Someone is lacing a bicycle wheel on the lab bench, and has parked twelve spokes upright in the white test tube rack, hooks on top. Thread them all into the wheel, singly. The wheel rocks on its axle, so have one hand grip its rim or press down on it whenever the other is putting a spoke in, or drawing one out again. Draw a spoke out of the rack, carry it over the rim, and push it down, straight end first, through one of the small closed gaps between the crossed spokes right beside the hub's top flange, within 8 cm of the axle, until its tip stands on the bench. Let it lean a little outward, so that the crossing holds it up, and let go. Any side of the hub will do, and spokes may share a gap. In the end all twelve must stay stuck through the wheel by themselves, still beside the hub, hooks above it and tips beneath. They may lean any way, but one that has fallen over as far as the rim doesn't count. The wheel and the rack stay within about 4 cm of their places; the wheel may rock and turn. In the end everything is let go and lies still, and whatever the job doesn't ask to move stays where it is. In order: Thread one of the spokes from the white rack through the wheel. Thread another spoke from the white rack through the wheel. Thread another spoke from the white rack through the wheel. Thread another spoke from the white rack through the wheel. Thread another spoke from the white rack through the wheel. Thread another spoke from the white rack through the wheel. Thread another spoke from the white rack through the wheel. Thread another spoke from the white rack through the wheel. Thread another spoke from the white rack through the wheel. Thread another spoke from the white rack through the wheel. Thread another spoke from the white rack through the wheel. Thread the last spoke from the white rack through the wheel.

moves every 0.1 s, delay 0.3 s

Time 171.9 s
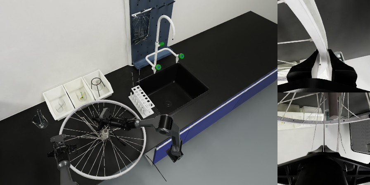C553 R424757394405515529469485406001 L378776350460579547412482456014

R501503499
R501503499
R501503499
R502503499
R502503499
R501503499
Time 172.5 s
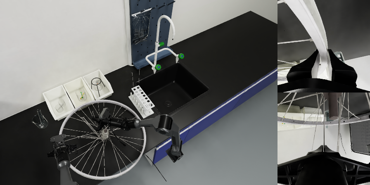C553 R424757394406516529469485406001 L378776350460579547412482456014

R501503499
R501502499
R501502500
R501502500
R501502500
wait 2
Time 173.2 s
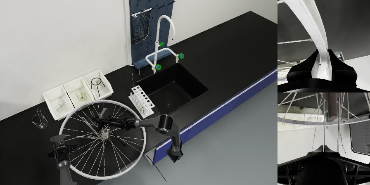C553 R424757394406517529469485406001 L378776350460579547412482456014

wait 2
R501501500500500500540
R501501500500500500540
R500498500500500501528
R498492501501500503508
R498492501
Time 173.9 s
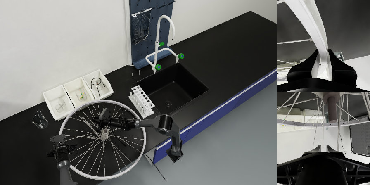C553 R425760393406520528468485406033 L378776350460579547412482456014

R498492501
R498493501
R511490497503499504500
R524487494505499505500
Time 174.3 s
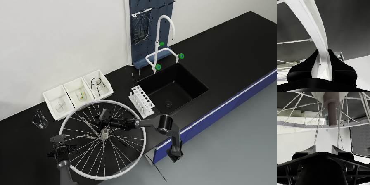C553 R425760393406520528469485406041 L378776350460579547412482456014

R533487495507500505500
R535487498507501504500
R535491511507504503500
R535495523506507502500
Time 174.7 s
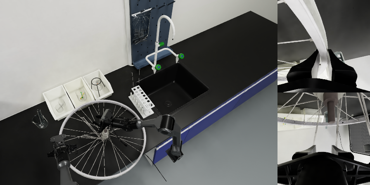C553 R429757392405515528470486406041 L378776350460579547412482456014

R531499525504507501500
R529502529503508500500
R528503533503509500500
R528505536503510499500
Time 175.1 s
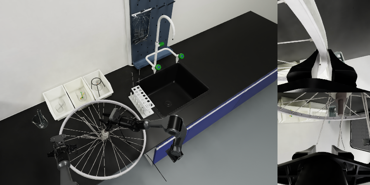C553 R440753395406509532467492406041 L378776350460579547412482456014

R529505537503511499500
R529506537502511498500
R529506537502511499500
R529507538501511499500
